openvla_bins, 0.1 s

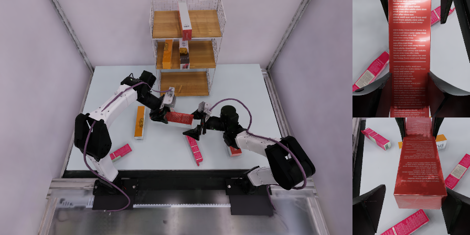R 51 33 887, -97 -10 21, 20 -83 53, 83. L -38 -3 893, 76 47 44, -23 84 -50, 47. Camera 947, -2 -50 -86

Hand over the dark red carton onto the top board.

128 128 128 129 128 128 206 128 128 128 128 128 128 11
